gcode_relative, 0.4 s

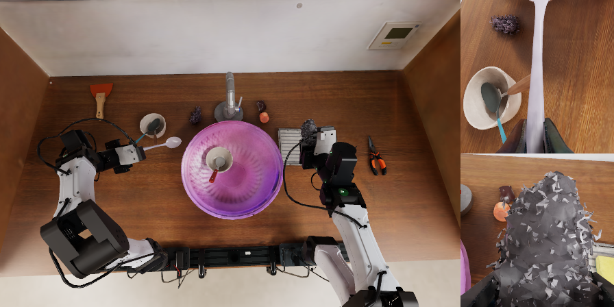R 336 -250 190, 84 7 -53, 9 -100 1, 56. L 341 308 146, 51 -55 -66, -86 -26 -45, 12. Camera 28 25 915, 36 -2 -93, -3 -100 1

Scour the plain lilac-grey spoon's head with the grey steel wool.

T1 G91 G1 X16.8 Y-5.6 Z-38.3 A0.1 B-0.6 C-5.7 S46.0
T2 G91 G1 X-32.8 Y17.1 Z-31.2 A0.6 B9.1 C5.7 S0.0
